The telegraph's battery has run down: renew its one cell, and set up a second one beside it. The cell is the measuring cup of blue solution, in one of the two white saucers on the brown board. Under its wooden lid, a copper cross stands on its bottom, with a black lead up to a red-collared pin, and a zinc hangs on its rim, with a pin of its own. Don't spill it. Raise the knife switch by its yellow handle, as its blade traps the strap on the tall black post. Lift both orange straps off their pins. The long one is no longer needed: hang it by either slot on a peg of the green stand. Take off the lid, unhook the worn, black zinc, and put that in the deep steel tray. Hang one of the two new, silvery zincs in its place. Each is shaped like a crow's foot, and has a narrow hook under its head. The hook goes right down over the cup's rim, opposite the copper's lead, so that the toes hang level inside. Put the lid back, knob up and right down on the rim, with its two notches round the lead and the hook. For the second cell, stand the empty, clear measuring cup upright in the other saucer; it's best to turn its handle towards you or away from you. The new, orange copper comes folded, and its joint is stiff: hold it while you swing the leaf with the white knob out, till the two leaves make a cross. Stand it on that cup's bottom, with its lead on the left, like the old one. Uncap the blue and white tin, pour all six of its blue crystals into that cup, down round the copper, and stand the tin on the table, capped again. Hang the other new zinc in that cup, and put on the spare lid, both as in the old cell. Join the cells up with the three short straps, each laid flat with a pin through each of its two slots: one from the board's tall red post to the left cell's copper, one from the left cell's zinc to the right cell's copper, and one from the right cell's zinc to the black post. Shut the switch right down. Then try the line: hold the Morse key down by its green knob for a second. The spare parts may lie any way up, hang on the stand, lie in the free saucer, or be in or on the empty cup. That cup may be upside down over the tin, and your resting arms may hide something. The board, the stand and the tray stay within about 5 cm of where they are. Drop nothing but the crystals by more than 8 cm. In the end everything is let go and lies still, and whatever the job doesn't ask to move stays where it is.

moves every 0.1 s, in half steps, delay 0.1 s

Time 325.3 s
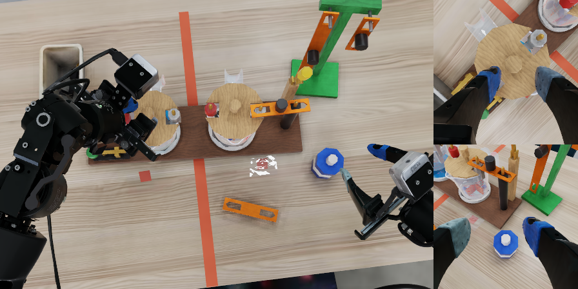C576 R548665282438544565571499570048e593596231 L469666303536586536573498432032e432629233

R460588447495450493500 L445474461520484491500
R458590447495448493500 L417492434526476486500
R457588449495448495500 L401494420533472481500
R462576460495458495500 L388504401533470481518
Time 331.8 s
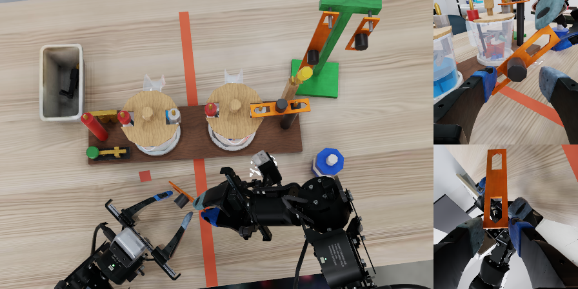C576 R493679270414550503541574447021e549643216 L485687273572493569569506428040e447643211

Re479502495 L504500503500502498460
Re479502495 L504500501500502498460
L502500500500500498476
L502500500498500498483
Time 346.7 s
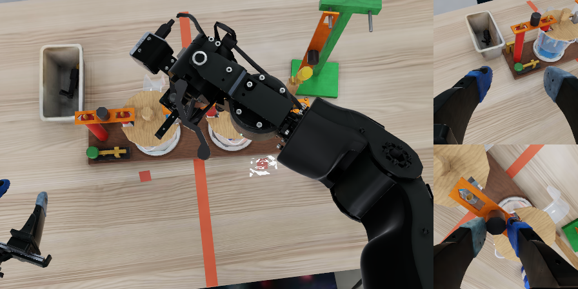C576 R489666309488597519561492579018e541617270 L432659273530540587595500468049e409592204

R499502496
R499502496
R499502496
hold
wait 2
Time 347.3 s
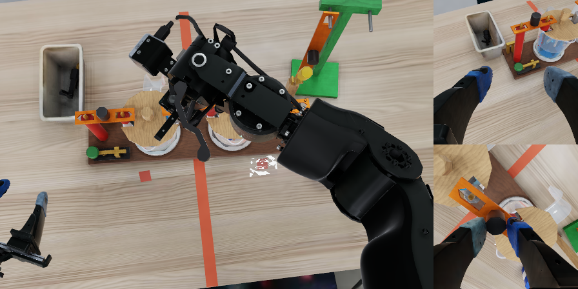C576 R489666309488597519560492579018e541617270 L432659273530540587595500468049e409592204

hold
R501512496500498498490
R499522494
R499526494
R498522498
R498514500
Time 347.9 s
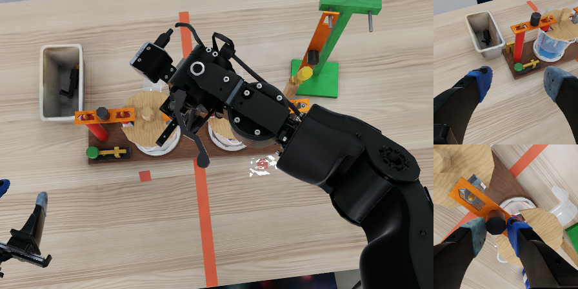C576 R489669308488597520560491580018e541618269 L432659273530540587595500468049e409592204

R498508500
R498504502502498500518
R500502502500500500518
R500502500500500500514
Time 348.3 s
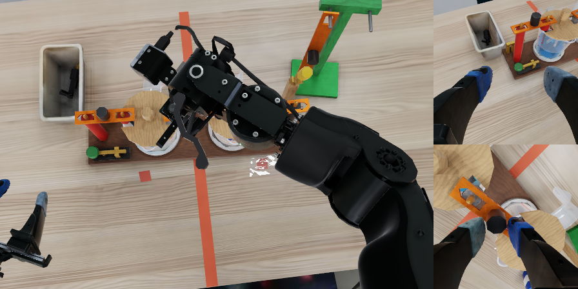C576 R489671308489597520560491580026e541619269 L432659273530540587595500468049e409592204

hold
hold
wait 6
R503482496
R503464492498500498500
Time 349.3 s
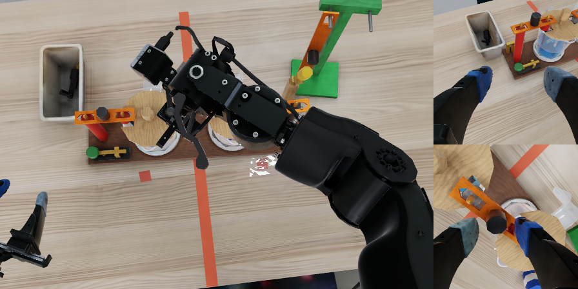C576 R489671308489597520560491580033e541619269 L432659273530540587595500468049e409592204

R505448491
R505438493
R528442500500502500500
R547446507502504500500e548460514
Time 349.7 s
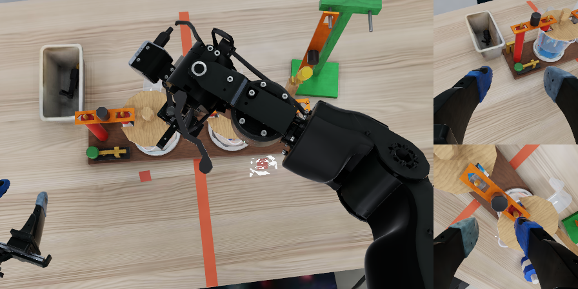C576 R492661305491598518559491580033e546615270 L432659273530540587595500468049e409592204

R578444516505508497500e571452511
R600440522507508491500
R610440519505508493511
R609438517505508495511
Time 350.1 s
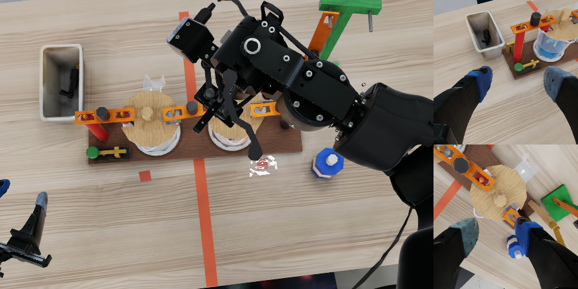C576 R510651308495598520562487577037e558607270 L432659273530540587595500468049e409592204

R600442518507508495507e572448481
R593452516507508495500
R569474511505506495500
R547488507503504496500
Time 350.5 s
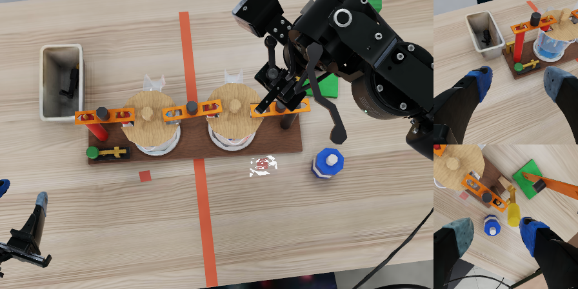C576 R526642312499597524566482573042e569601267 L432659273530540587595500468049e409592204

R520494503
R506494499e509488497
R500496498e504488499
R502496500
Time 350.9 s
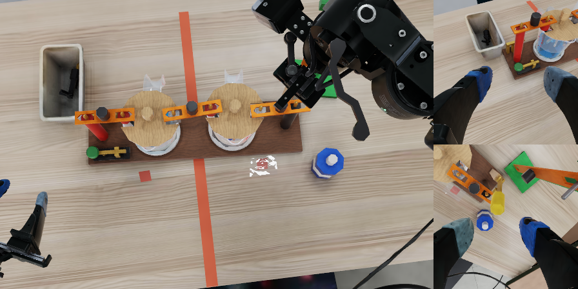C576 R530642312501597524566481572042e572599266 L432659273530540587595500468049e409592204

hold
R500496500
hold
hold
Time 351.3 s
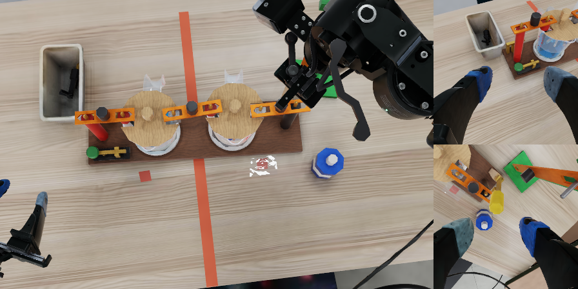C576 R531642312501597524566481572042e572599266 L432659273530540587595500468049e409592204

hold
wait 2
R499516504
R499532508
R501544508
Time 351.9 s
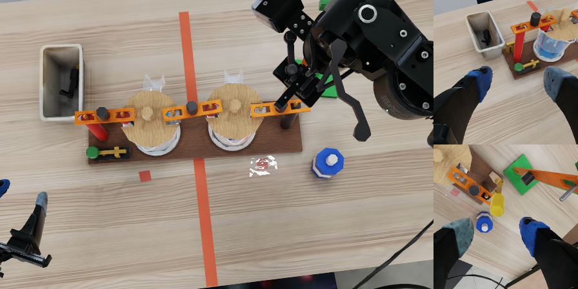C576 R530642313499597526566481572042e572599266 L432659273530540587595500468049e409592204

R501546508
R501538506
R501530504
R502520502
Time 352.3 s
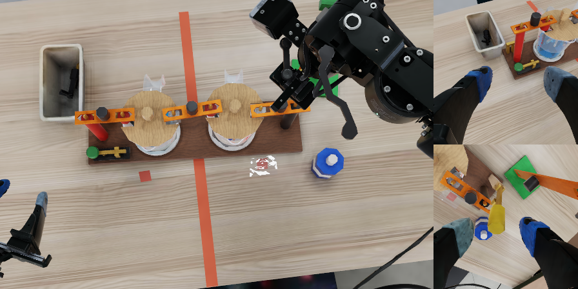C576 R530650314500597525567482572042e571602266 L432659273530540587595500468049e409592204

R502514500
R502508500500500500460
R502506500500500500460
R502506500498500500472
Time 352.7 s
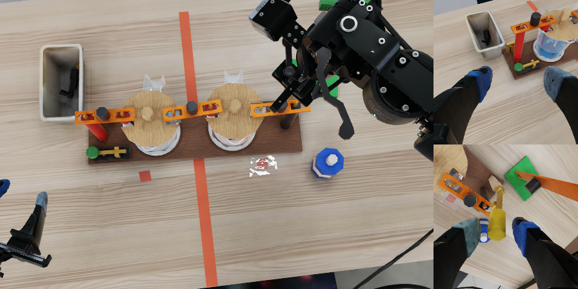C576 R530651315499597525567481572016e571602266 L432659273530540587595500468049e409592204

R500504500498500500485
R502504500498500498485
R504504499498500500485
R504508490512500500490
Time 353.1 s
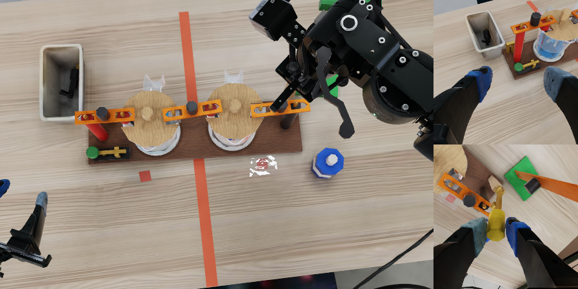C576 R530651315499597525567482572016e572602265 L432659273530540587595500468049e409592204

R502510484524500500490
R503514478532500501490
R502514476536498502490e533528457
R502516476538498502490e531532454
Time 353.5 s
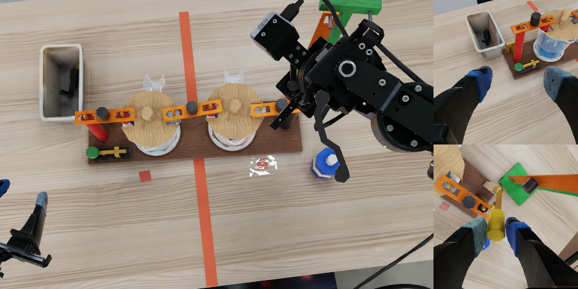C576 R530652311498589545567468567016e577604260 L432659273530540587595500468049e409592204

R501518478538498504490
R501520478536500504490
R504522476536500502490
R503522478536500502490e512534459
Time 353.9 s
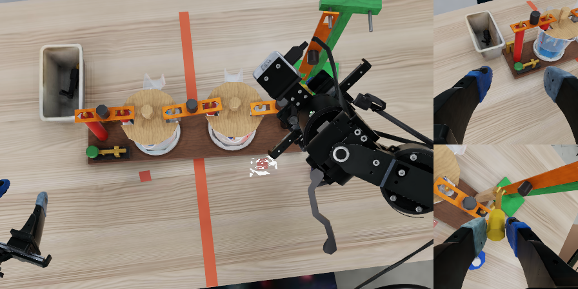C576 R530655308497576565568454557016e581609253 L432659273530540587595500468049e409592204

R503524478534500501490e507540457
R503526478532500503490
R503524482532502503490
R504524486534502503490
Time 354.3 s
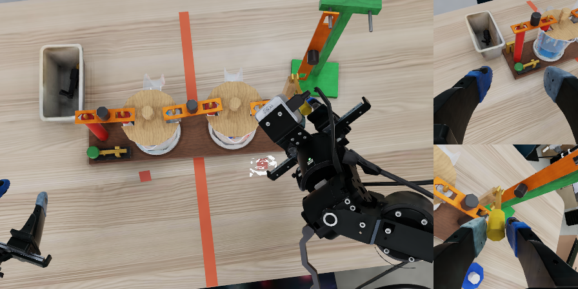C576 R531659304495553585568440541016e582617243 L432659273530540587595500468049e409592204

R504526486534502503490e484568423
R504528488534502503490
R504528490534502503490
R503528492534502503490
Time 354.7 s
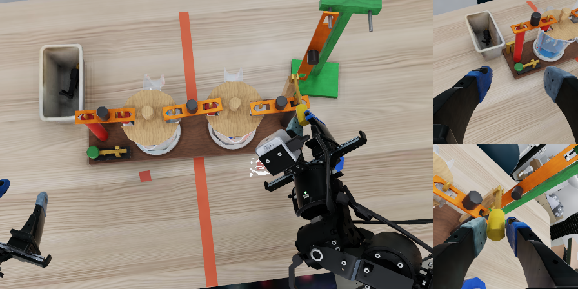C576 R531663302494531595569433527016e579626231 L432659273530540587595500468049e409592204

R503526494532504503490e432556415
R503518496520504503490e446538443
R502516500516504502490
R502514502518502501490
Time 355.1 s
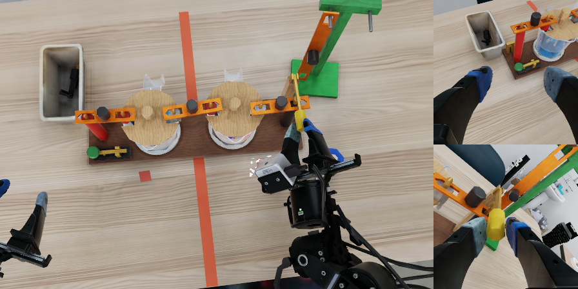C576 R531668301494510599570430511016e567636217 L432659273530540587595500468049e409592204

R500514500520502501490
R502512502516502502490
R502512502516502502490
R502514502516502500490
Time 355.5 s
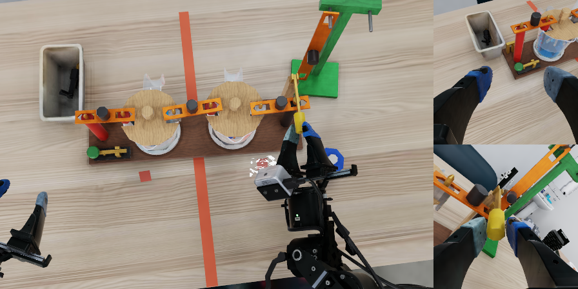C576 R531669300494495600571429501016e559640213 L432659273530540587595500468049e409592204

R502516502510502502490
R504514503502504502520
R504514503495504503520e484504498
R504510503496502501515
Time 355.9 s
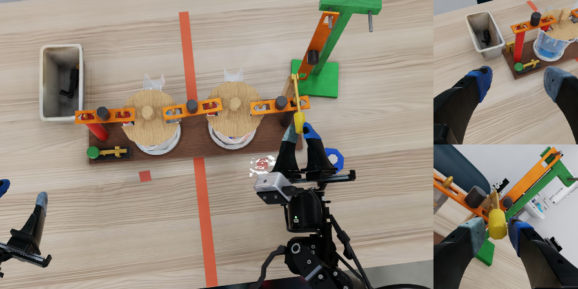C576 R530671300494491599571430498032e553642212 L432659273530540587595500468049e409592204

R506498503
R504498503
hold
hold
hold
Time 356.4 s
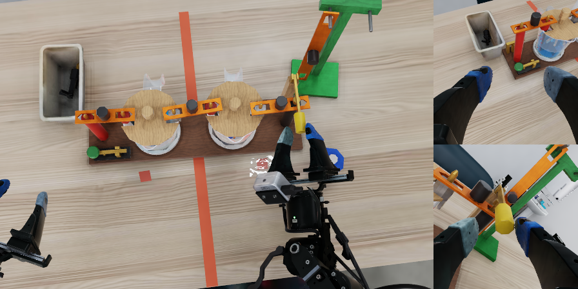C576 R531672301494491599571430498033e552642212 L432659273530540587595500468049e409592204

hold
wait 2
R501488482 L506514513493502503500
R502476462 L512528524485504506500
R505470452497500504500 L526544551476504508500
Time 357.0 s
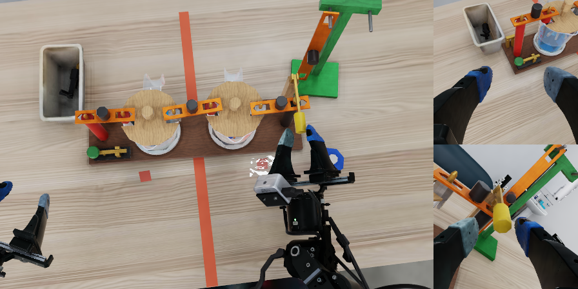C576 R531670297494491599571430498033e553640208 L433663274530548583594499467049e409596205

R509468453495498505500e500476433 L536558570468506513500
R521472469481490517500e514470435 L545564588464508513460
R541476484467488531500 L549564599464508513460
R550470494463482533516 L546554592472506510465
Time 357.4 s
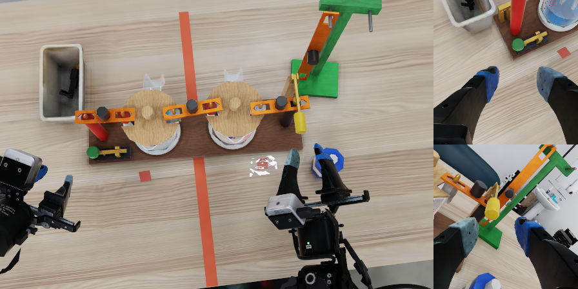C576 R535666290489505599580441512033e559634198 L438679285525575561593500462017e413611212

R545472495462478535516 L542544579479506505484
R545472495462478535510 L527540545488504502500
R545474495460476534500 L516536527
R543474495461476532500 L507522509
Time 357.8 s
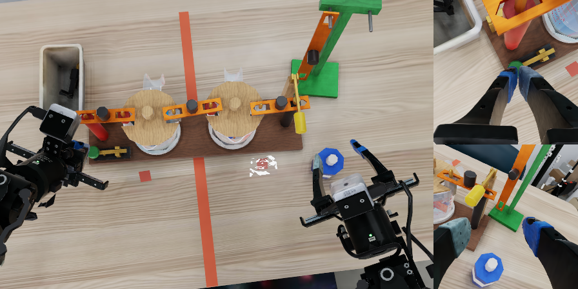C576 R544662289472526592588469536048e571626196 L443687295524581553592498460000e419621223

R543476497463478529500 L502508502
R533482497470484522500 L504498503
R527490498480488513500 L506498503
R515500496489494506500 L504498503
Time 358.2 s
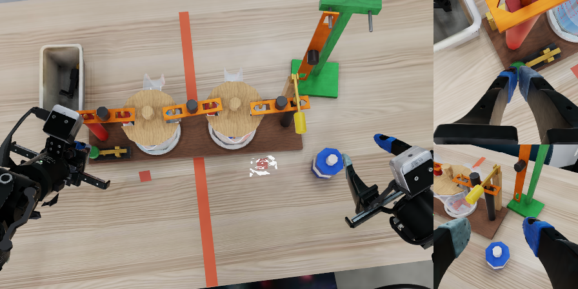C576 R551657288452539579585500552048e582617200 L443689295524582552592498461000e420623224

R508504499 L504498503
R500504498
R498502498
R498502498
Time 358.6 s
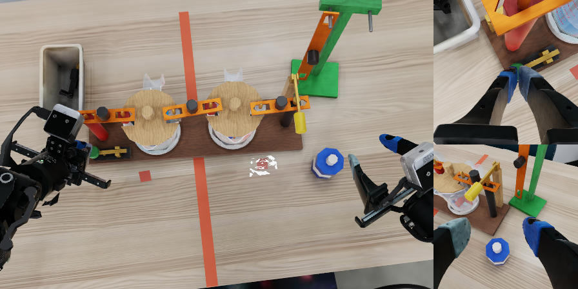C576 R552657289452540578585500553048e583616201 L443689295524581553592498460000e421623224

hold
hold
L500514500
L502524500
L502528498
